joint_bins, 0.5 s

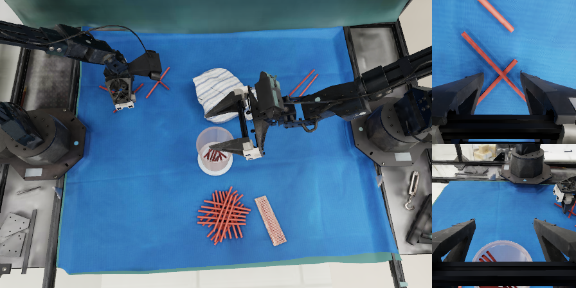R joints 6 1 41 2 -28 -1, -45 21 209, -9 97 -25, 100 9 -1, 67. L joints 37 2 50 -1 39 27, 148 267 18, -2 1 -100, -98 -19 1, 42. Camera -271 28 795, 32 -2 -95, -4 -100 1

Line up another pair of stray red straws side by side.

128 128 128 128 128 128 254 128 128 127 128 129 128 0
